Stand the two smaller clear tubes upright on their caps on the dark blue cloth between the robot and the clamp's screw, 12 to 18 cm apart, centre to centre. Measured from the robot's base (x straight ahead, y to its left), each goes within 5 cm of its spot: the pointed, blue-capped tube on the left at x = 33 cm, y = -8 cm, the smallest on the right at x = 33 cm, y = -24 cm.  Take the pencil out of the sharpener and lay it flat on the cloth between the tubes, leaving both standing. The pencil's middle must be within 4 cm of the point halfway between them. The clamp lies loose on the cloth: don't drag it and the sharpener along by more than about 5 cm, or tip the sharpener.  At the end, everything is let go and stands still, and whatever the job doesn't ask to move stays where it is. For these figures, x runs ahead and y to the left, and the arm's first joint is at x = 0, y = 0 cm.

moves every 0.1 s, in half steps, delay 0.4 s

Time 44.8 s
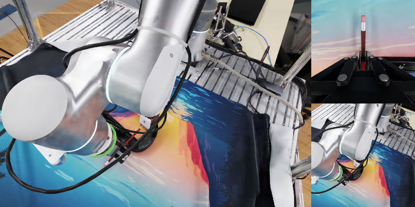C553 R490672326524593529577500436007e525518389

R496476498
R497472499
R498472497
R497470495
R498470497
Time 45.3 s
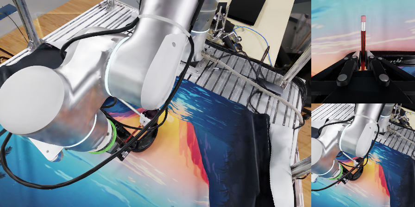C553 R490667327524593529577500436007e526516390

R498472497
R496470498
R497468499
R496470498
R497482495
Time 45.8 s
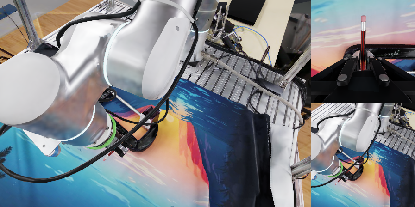C553 R490661327524593529577500436007e526514392

R498494497
hold
hold
hold
R497500507e500496504
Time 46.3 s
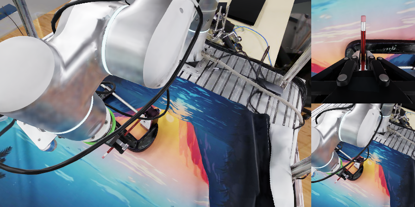C553 R490656326524593529577500436007e527511394

R487502522498500501494e499486514
R477504542497498502494e496476528
R466506572497498502494e494464544
R465510596497500502494e492456556
R467514619498498504494e494452567
R474516638498496504494e499448575
R486518651498496501494e504446584
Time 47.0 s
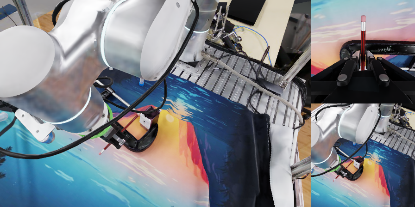C553 R486656330522594527578500437007e526508398

R495520665498494501494e507448589
R502520669497492502494e514450592
R516520673498492501494e522452594
R527522668498492501494e526458589
R536522659498492501494e529464586
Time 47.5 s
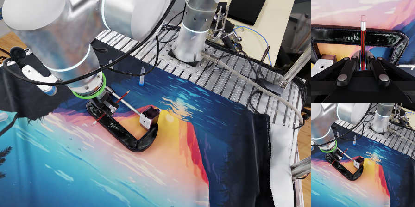C553 R476659358516596522580500441007e526497415

R543520647500492500494e531470577
R546518629500492500494e532476567
R543516605500494500494e529482555
R536512579500494500494e523486542
R523508549e516492526
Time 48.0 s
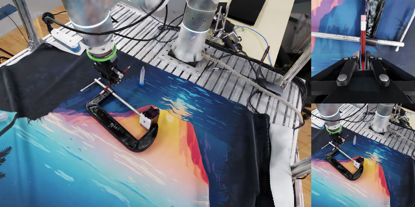C553 R477663393511598519585500448007e531487436

R514504522e507496512
R504500507
hold
hold
hold
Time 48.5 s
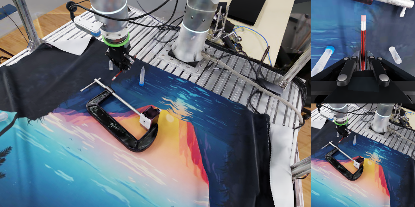C553 R484666412510598519587500452007e536483446

hold
R502512499
R501524497
R504524502
R506524506
R502524503
R502524503
R503516505
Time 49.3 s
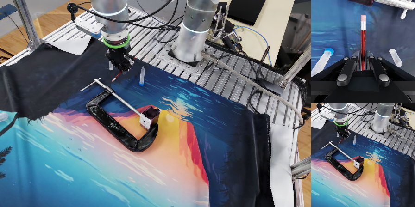C553 R484668412509598518588500452007e535484445

R502514503
R501516502
R502516503
R502514503
R502512503
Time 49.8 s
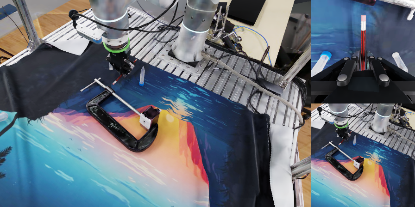C553 R484672412510598518588500452007e531485440

R501508502
R501506502
R501504502500500500522
R501502502500500500522
R501502502500500500522
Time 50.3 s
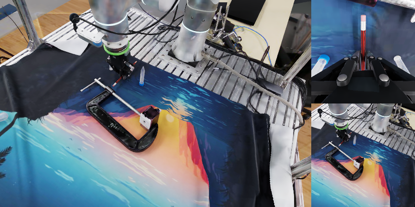C553 R484675412510598518588500452007e529486438

R500502500500500500510
hold
hold
hold
hold
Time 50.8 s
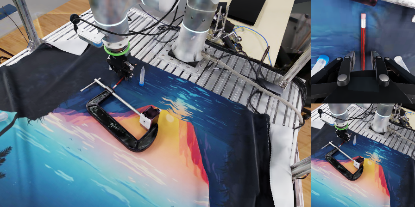C553 R484676412510598518588500452029e529487438

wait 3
R500492500
R500486500
R499476498
R498470497
R496476493
R496488493
R500496496
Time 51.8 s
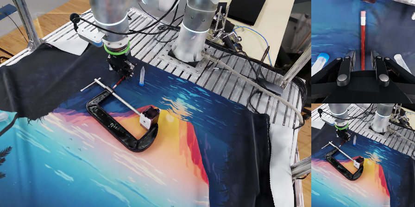C553 R485674413510598519588500452029e530486439

hold
Re497500511
R497488495e505496509
R487462482e520492518
R473426463e535486538
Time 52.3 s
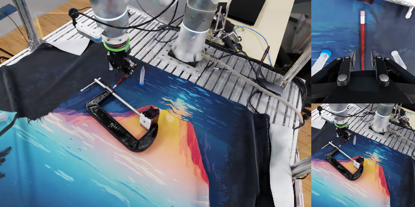C553 R484671413510598518588500452029e533485442

R459388443e546482556
R459362436496500505500e555482567
R463348438494500506500e556484573
R472350447491500505500e553488568
R480372459493500504500e544494557
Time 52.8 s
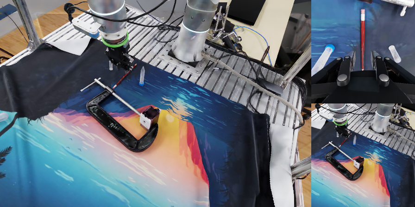C553 R483662411512597521588500452029e536483447

R486414473495500503500e529496536
R491460482e513498518
R499488494
hold
hold
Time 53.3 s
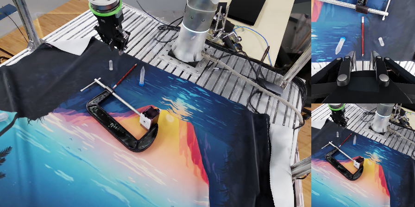C553 R479631403510597520588500452029e547480461

hold
hold
hold
hold
hold
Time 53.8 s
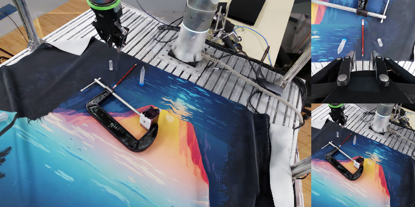C553 R478628401510598519588500452029e549480462

hold
hold
hold
hold
hold
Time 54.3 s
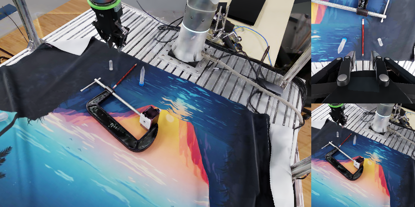C553 R478628401510598518588500452029e549480462

hold
hold
hold
hold
hold
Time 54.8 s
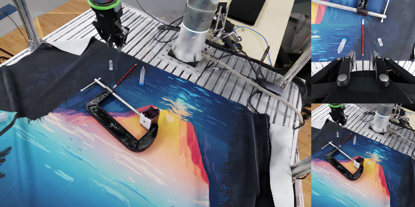C553 R478628402510598518588500452029e549480462

done
